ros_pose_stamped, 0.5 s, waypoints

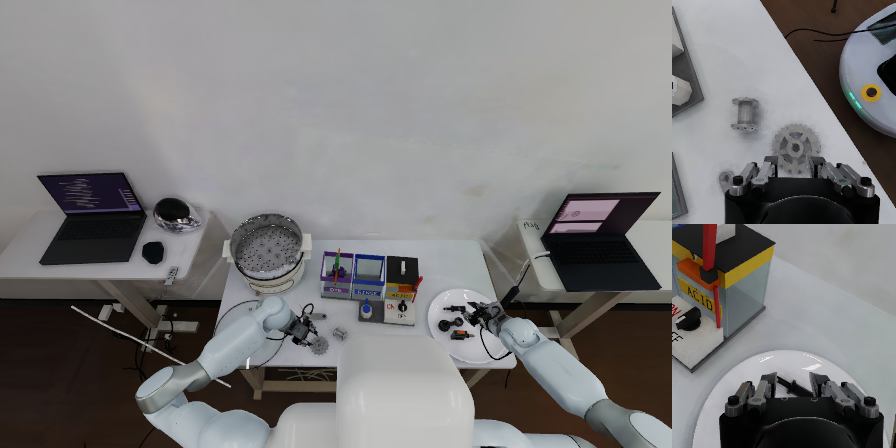R 506 -424 168, 67 19 -72, 46 -87 20, 39. L 416 135 74, 8 -35 -93, -83 49 -26, 35. Camera -68 36 1339, 64 1 -77, 1 -100 -1
right_pose: {position: {x: 0.5060, y: -0.4235, z: 0.1675}, orientation: {x: 0.889, y: 0.260, z: 0.376, w: 0.004}}
right_gripper: {position: 0.0390}
left_pose: {position: {x: 0.4158, y: 0.1346, z: 0.0736}, orientation: {x: 0.474, y: -0.861, z: 0.177, w: 0.049}}
left_gripper: {position: 0.0348}

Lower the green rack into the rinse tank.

right_pose: {position: {x: 0.5473, y: -0.2948, z: 0.2573}, orientation: {x: 0.910, y: 0.141, z: 0.388, w: -0.017}}
right_gripper: {position: 0.0416}
left_pose: {position: {x: 0.4147, y: 0.1326, z: 0.0739}, orientation: {x: 0.472, y: -0.862, z: 0.180, w: 0.051}}
left_gripper: {position: 0.0356}
